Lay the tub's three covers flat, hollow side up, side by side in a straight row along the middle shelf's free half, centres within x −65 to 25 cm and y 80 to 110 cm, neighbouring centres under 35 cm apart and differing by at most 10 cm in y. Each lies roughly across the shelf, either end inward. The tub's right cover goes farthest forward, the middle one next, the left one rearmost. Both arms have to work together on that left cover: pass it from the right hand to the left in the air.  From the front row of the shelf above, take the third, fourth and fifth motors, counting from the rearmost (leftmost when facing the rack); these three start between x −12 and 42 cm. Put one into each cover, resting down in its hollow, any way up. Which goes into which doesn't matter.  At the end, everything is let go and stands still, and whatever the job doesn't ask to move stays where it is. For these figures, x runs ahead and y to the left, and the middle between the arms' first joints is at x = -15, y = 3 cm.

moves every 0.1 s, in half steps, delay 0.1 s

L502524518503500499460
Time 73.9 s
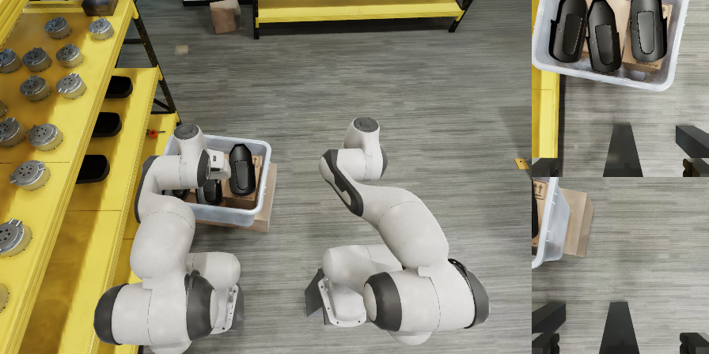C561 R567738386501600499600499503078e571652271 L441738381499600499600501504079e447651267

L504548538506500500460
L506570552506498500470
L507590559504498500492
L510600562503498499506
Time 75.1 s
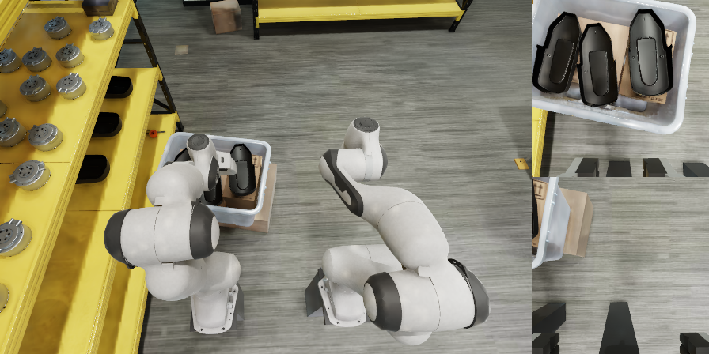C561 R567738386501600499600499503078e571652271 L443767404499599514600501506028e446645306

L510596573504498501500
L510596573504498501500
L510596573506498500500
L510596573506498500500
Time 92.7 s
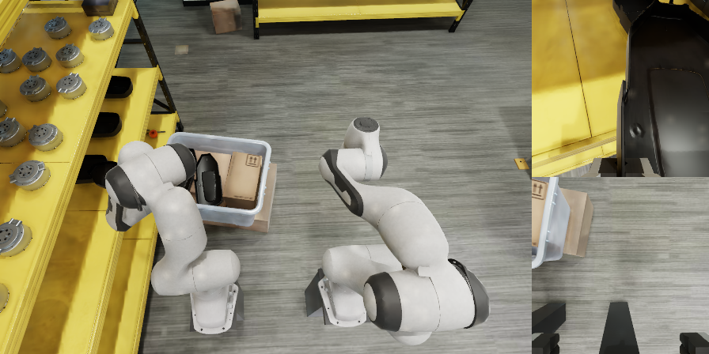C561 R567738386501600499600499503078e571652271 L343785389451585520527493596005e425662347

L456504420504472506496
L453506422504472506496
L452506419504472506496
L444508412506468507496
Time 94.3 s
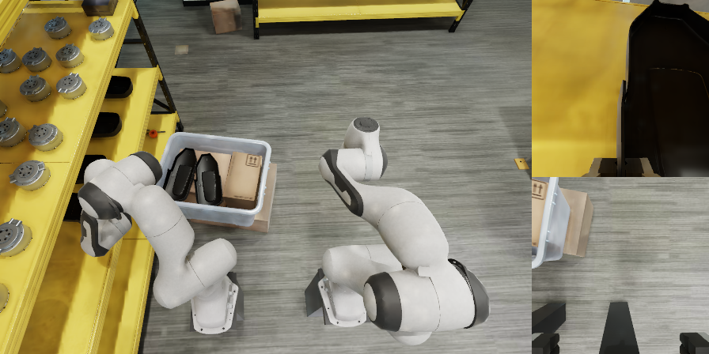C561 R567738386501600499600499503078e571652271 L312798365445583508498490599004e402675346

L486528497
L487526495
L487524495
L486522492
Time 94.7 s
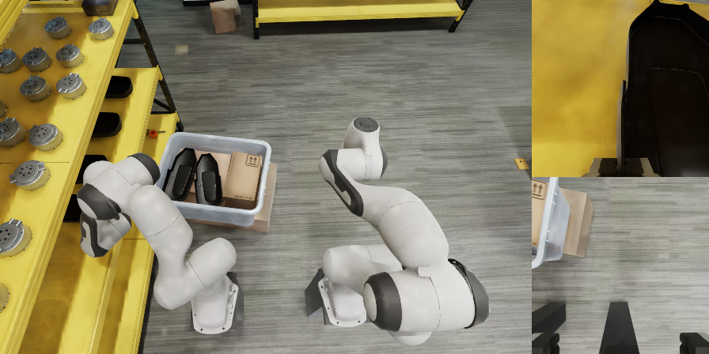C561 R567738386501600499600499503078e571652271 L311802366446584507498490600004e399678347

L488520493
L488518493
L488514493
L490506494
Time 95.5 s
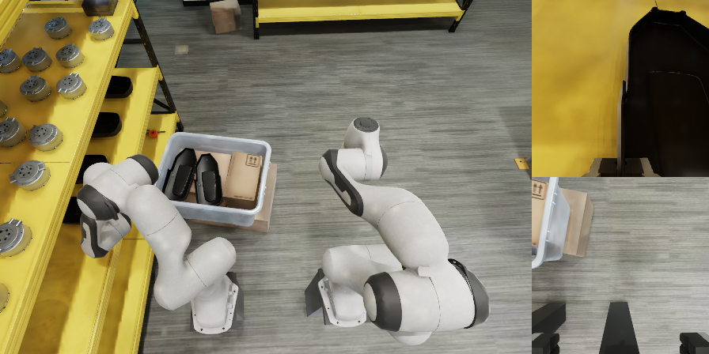C561 R567738386501600499600499503078e571652271 L310805366447584507498490600004e397681348

L494500493
L496500494
hold
hold
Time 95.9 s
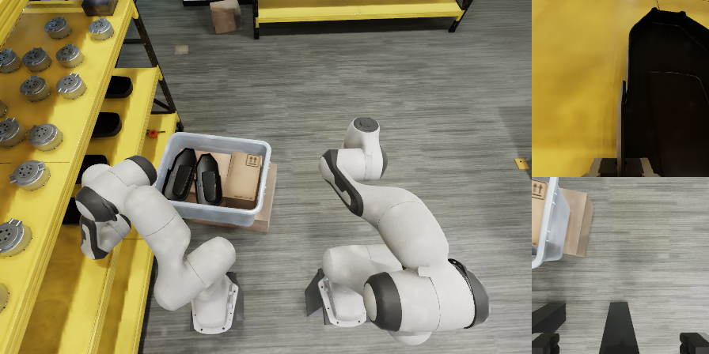C561 R567738386501600499600499503078e571652271 L309805365446584508497489599004e396681347

hold
hold
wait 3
L500498500500500500526
L500498500500500500526
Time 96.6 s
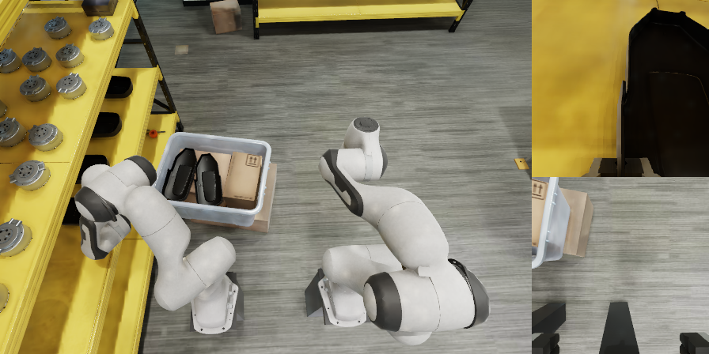C561 R567738386501600499600499503078e571652271 L309805365446584508497489599008e396681347

L500500500500500500522
hold
L503502497
L503502497
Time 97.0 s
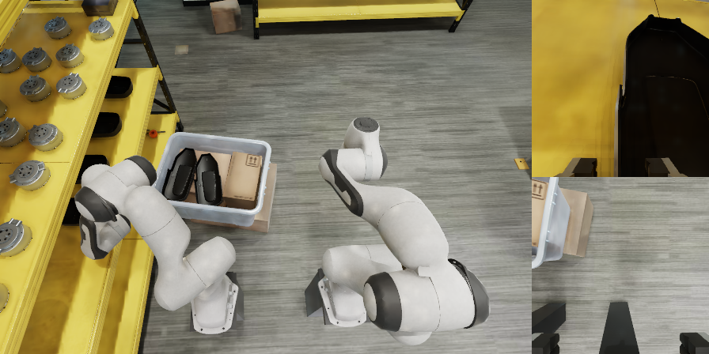C561 R567738386501600499600499503078e571652271 L309805365446584508498489599031e396681347

L503502497
L503502497
L503502497
L503502497
L503502497
L503502497
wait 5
L513474501
L525450501
L553424502
L577402500
L599402500
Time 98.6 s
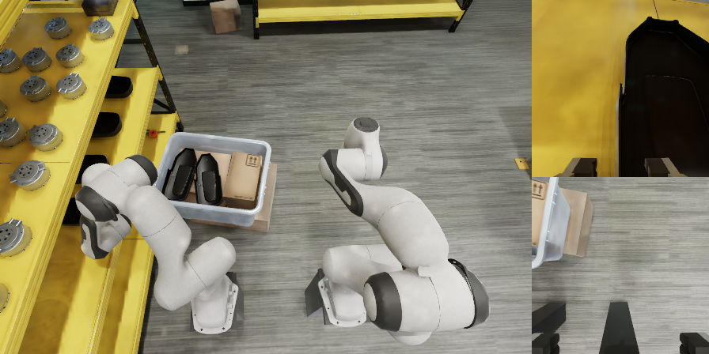C561 R567738386501600499600499503078e571652271 L312800365445583508498489599031e400677347

L611412496
L616426494
L592446491
L589454498497504497500
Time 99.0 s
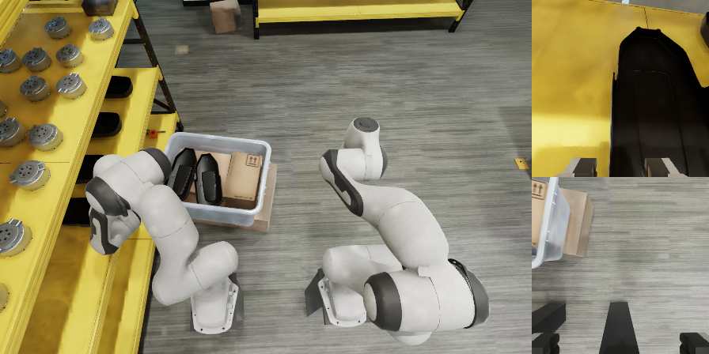C561 R567738386501600499600499503078e571652271 L326791366445583508498489599031e412668346

L588460507497508497500
L596460514497512497500
L579464512499510497500
L577476524497518497500
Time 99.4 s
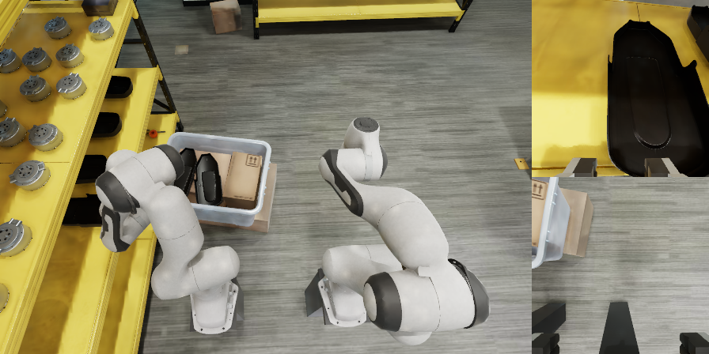C561 R567738386501600499600499503078e571652271 L337788368446584509503491600031e421663346

L572488535495526496500
L564494538495528496500
L566502552496534494500
L566508562496540494500
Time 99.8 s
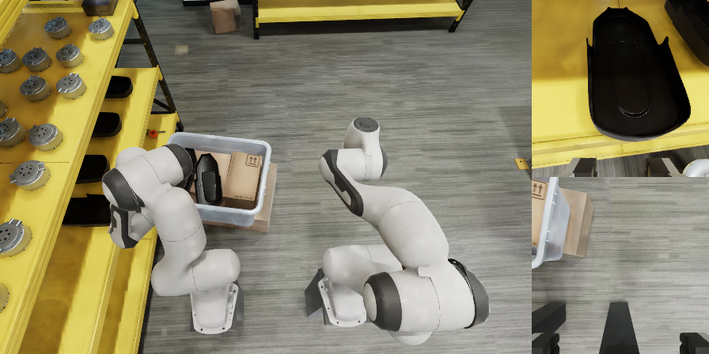C561 R567738386501600499600499503078e571652271 L346789374450585513515494599031e425662346

L554506554496536494500
L552508553495536496500
L550512554495538496500
L541512548495534496500
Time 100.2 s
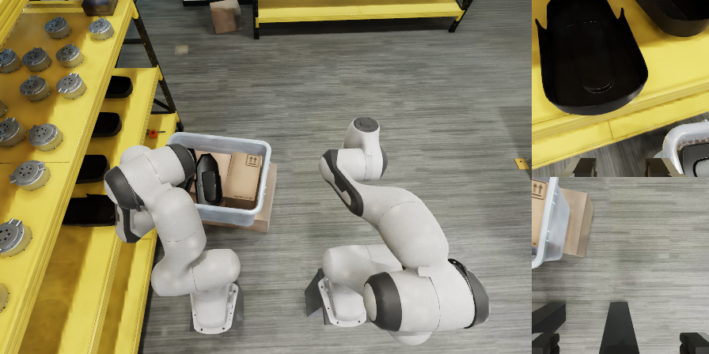C561 R567738386501600499600499503078e571652271 L356792383456588519534497594031e425662346

L542518553495536496500
L542522557494538498500
L534522554496534499500
L536532557494536498500
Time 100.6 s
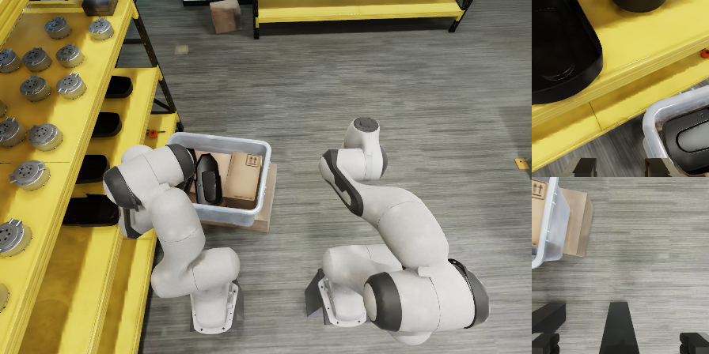C561 R567738386501600499600499503078e571652271 L364795391462589524550497586031e425663347

L539542560492538499500
L532542556492536499500
L535550559492536499500
L538554562492538499500
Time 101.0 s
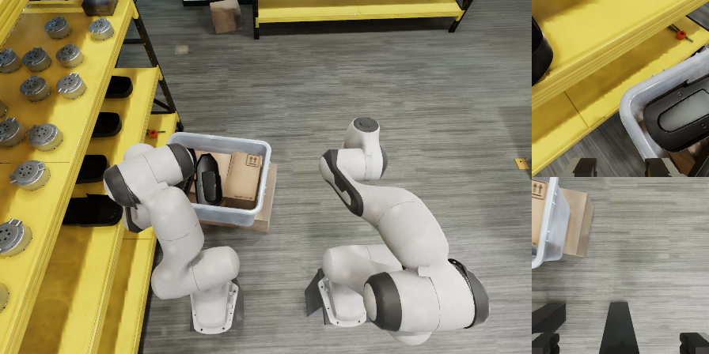C561 R567738386501600499600499503078e571652271 L372800398469591528565499576031e424665349

L536550557492536499500
L537554558493536497500
L541556559493536497500
L537554558493536497500
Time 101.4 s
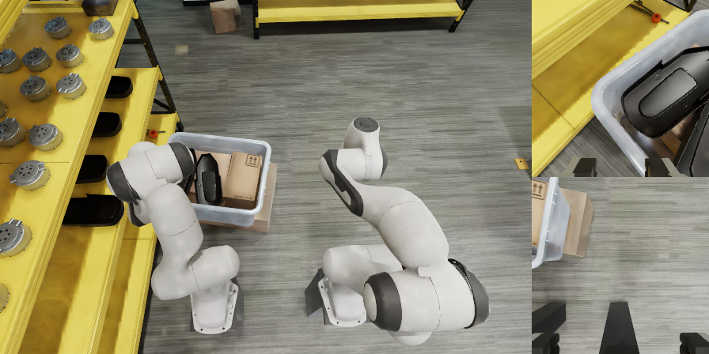C561 R567738386501600499600499503078e571652271 L380807406476593529578500563031e422669354

L539556558494536498500
L543558560494538498500
L542558557494536498500
L546562557493536497500
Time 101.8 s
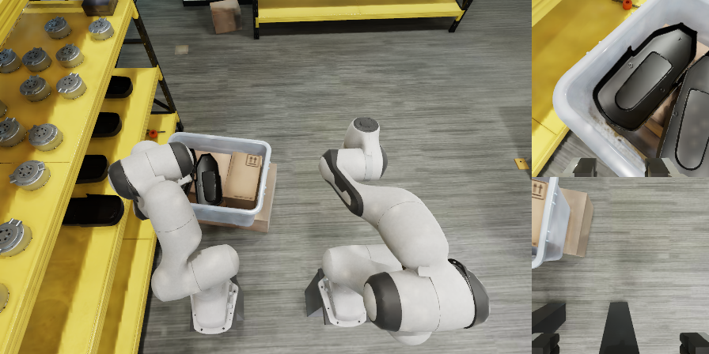C561 R567738386501600499600499503078e571652271 L389814413484594530588500548031e420674358

L546564557493536497500
L543560555494534498500
L527548545496526499500
L520542538496522499500
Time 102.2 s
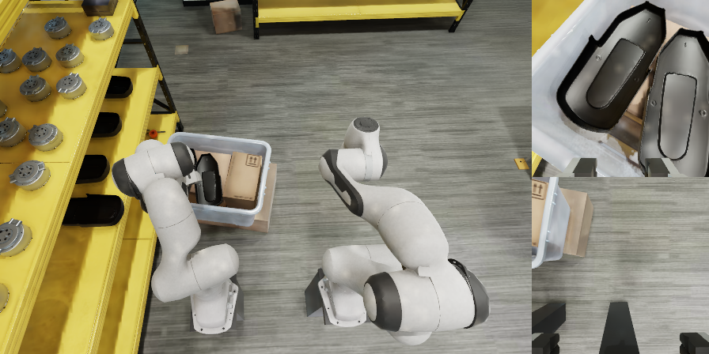C561 R567738386501600499600499503078e571652271 L397821419491595529594499533031e419680362

L517538534496520500500
L515534532498520499500
L514530529498518499500
L511528526498516499500
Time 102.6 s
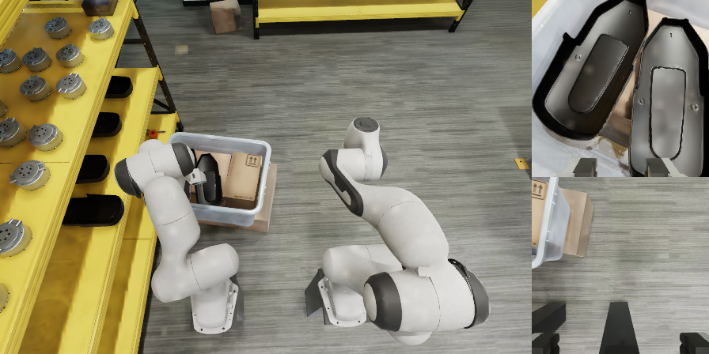C561 R567738386501600499600499503078e571652271 L401825423494596528597499525031e418683364

L508524523498512499500
L506522522500512500500
L506520522500512500500
L507522520498512499500
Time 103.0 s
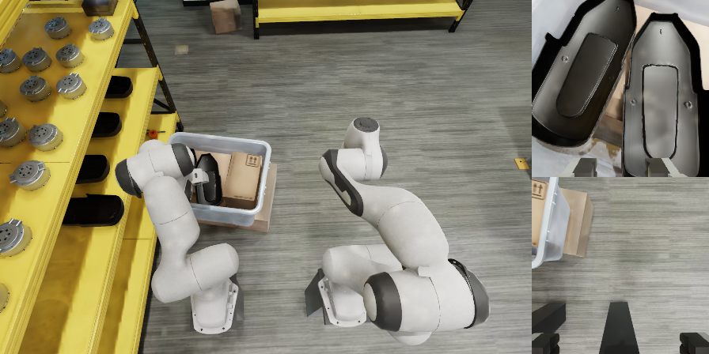C561 R567738386501600499600499503078e571652271 L403827425496596527598499520031e417685365

L505520519498510499500
L500518517500508500500
L497514514
L496512511
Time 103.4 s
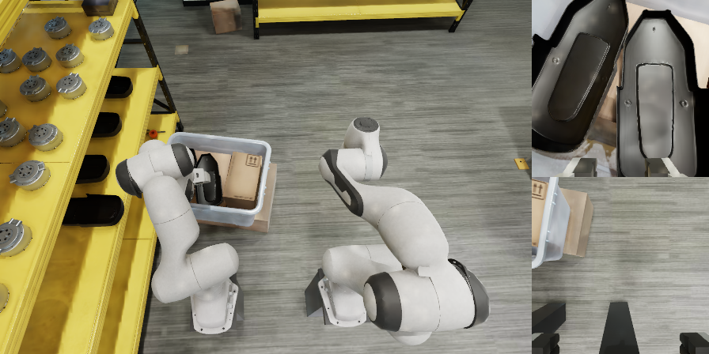C561 R567738386501600499600499503078e571652271 L404828426497596527599498517031e417687365

L494510509
L494510509
L494508509
L496508509
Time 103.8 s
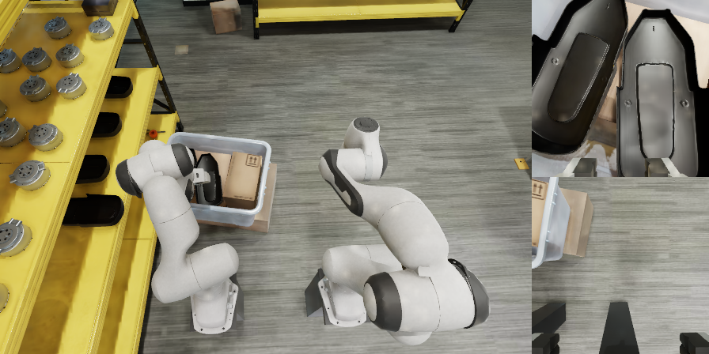C561 R567738386501600499600499503078e571652271 L404829426497596527599499516031e417687366

L497506507
L500504504
hold
hold
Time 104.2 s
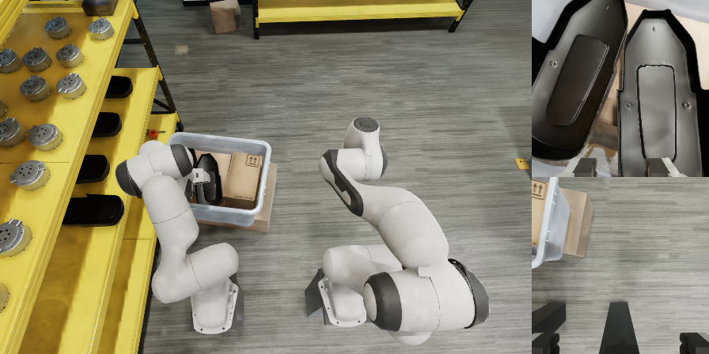C561 R567738386501600499600499503078e571652271 L403830427497596527599498515031e416689366

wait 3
L500526504
L499556513
L500576517499500497500
L500596522
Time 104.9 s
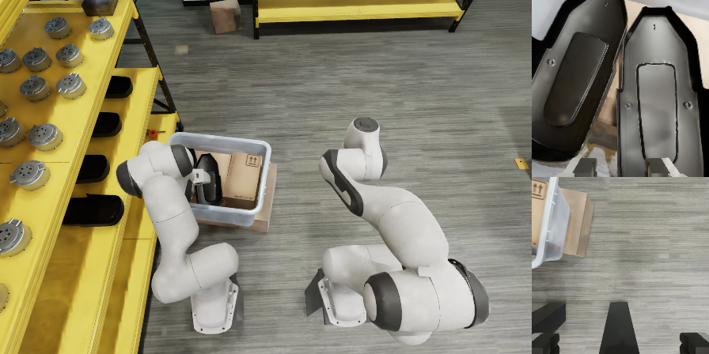C561 R567738386501600499600499503078e571652271 L403834428498596527599498515031e415693368

L501602526
L499598525503500497500
L498572523
L496558520
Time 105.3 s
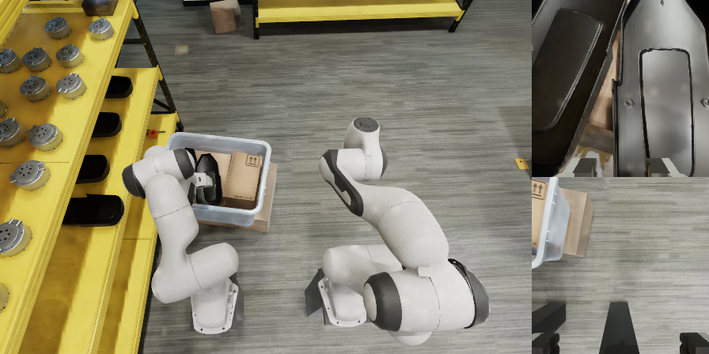C561 R567738386501600499600499503078e571652271 L404848430499597525599497515031e414704371

L495546517
L496540516
L497536514
L497532512
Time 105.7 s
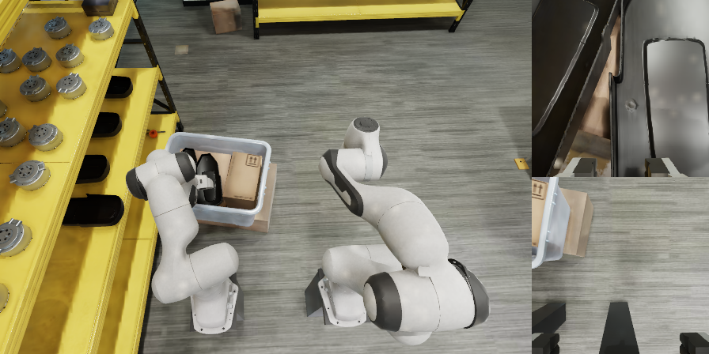C561 R567738386501600499600499503078e571652271 L404854431500597526599496514031e413711373

L498528510
L498524510
L500522511
L500522511
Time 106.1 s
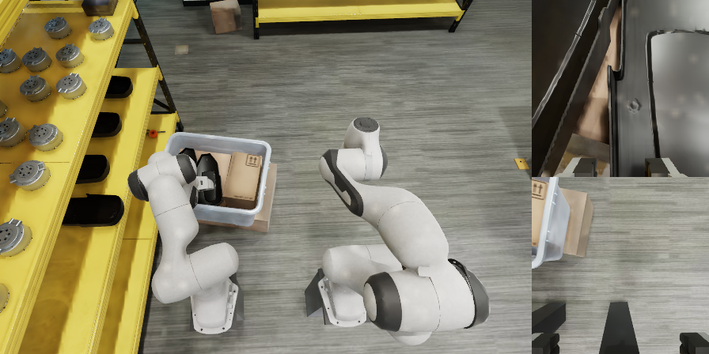C561 R567738386501600499600499503078e571652271 L404857431500597526599496514031e412715373

L498520510
L499514508
L500508506
L500504506
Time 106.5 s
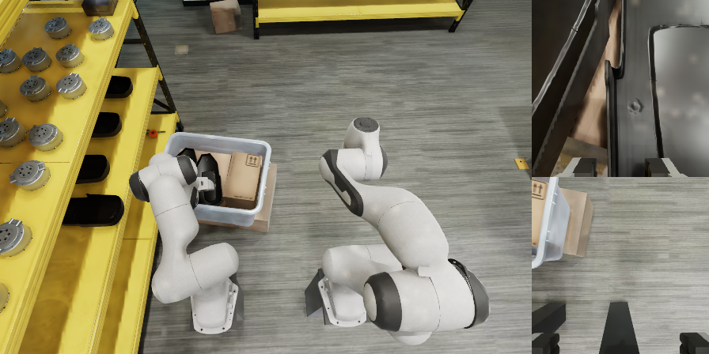C561 R567738386501600499600499503078e571652271 L404860432500597526599496514031e412717374

L500502506
L500502506
L500502504
hold
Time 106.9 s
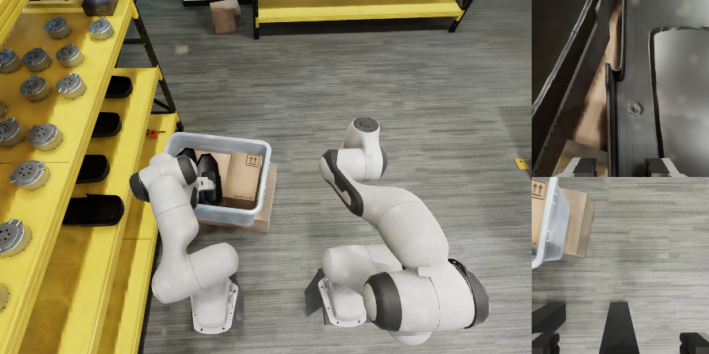C561 R567738386501600499600499503078e571652271 L404860432500596527599496515031e412717374

hold
hold
L500500500500500500470
L499498502500500500470
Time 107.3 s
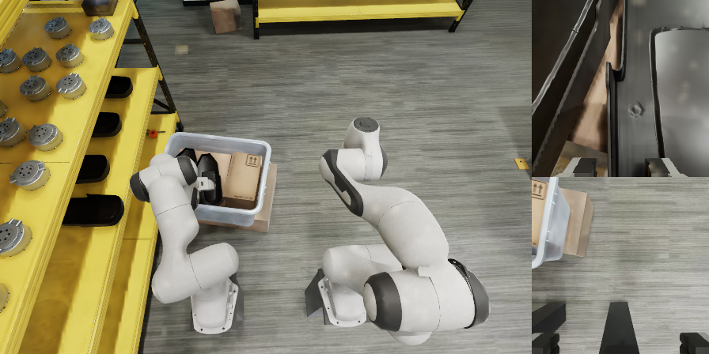C561 R567738386501600499600499503078e571652271 L404860433500596528599496515014e412718374

L500498500500500500487
hold
hold
hold
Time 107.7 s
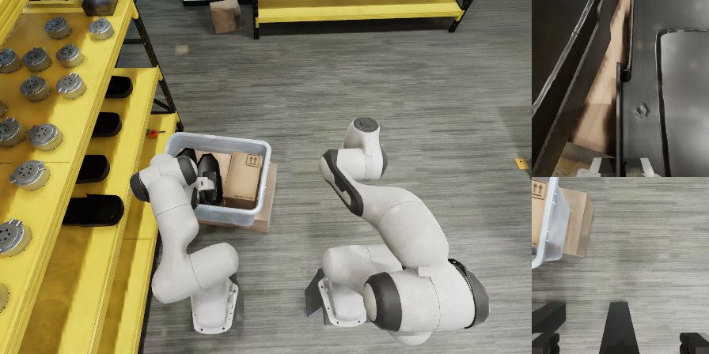C561 R567738386501600499600499503078e571652271 L403860433500596528599496515005e412717374

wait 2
L501468503
L502436507
L503400510
L505370509
L506342500
L506328490495498496496
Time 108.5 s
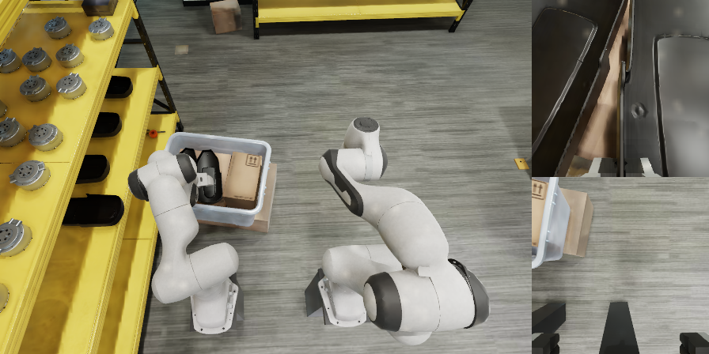C561 R567738386501600499600499503078e571652271 L404849438499595530599496514005e413709372

L504320480496498494496
L501362470495498496496
L499362465497498497496
L501360464497500497496
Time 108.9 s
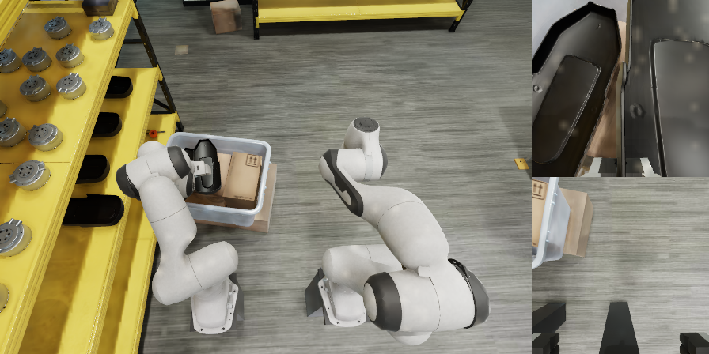C561 R567738386501600499600499503078e571652271 L403829439500595531599495516005e412692365

L506346468498502495496
L504330469498502495496
L500320468500502496496
L497366464
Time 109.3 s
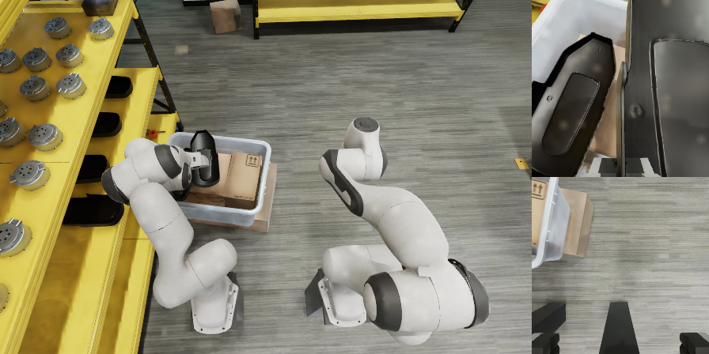C561 R567738386501600499600499503078e571652271 L404808441504594533598490516005e410679356

L496416460
L501464460
L505490465
L507496472
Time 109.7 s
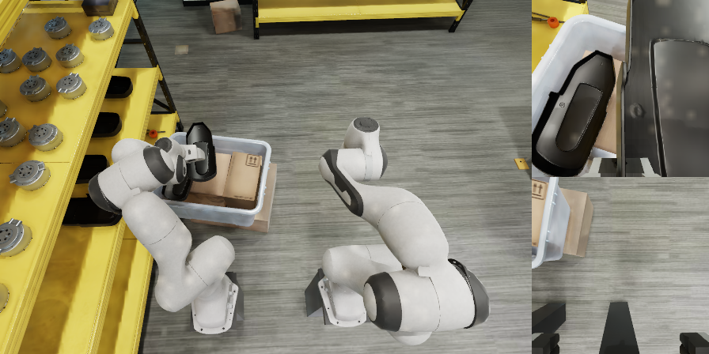C561 R567738386501600499600499503078e571652271 L404799439504594533598491516005e410671348

L502492477
L500488483
L497486486
L495486490
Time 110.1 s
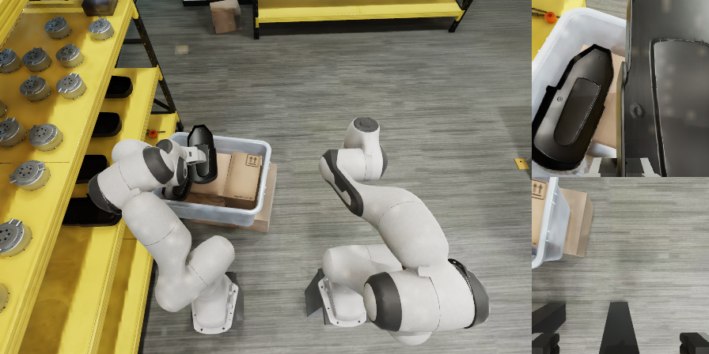C561 R567738386501600499600499503078e571652271 L404799437504595532598490515005e410670347

L498490493
L499494497
hold
hold
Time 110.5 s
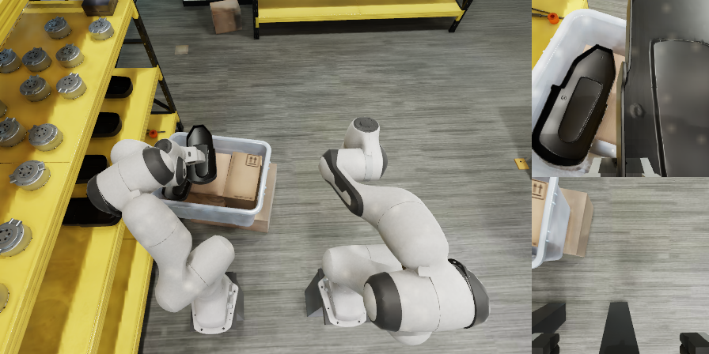C561 R567738386501600499600499503078e571652271 L404797436503595532598491515005e411668346

L501504503
L501504503
L501504503
L501504503
L501504503
L501504503
L501504503
L501504503
L501504503
L501504503
L501504503
L501504503
L479498483502492501496
L456492463501484503496
L436486445503476503496
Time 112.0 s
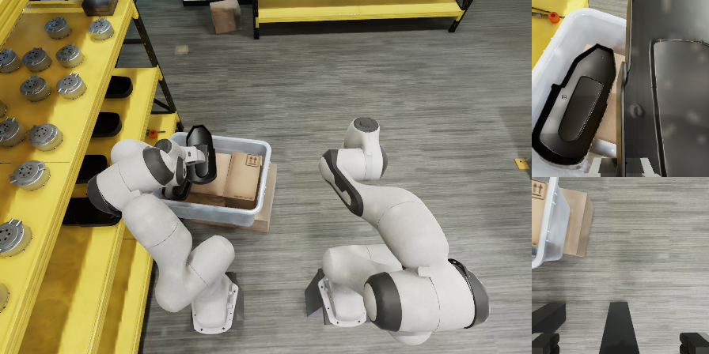C561 R567738386501600499600499503078e571652271 L403798435503595531598491517005e410668346

L441482447502478505496
L438470439504478506496
L438462435504476506496
L433456429503472508496
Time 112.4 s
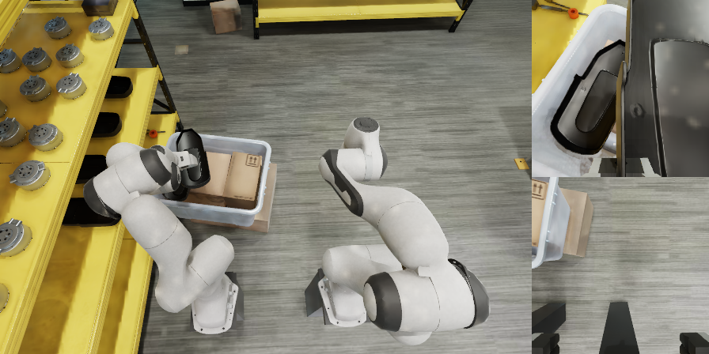C561 R567738386501600499600499503078e571652271 L393798428499595533596492527005e410667343

L447460438502478507496
L446460436503476508496
L446460436504474506496
L437460430504472506496
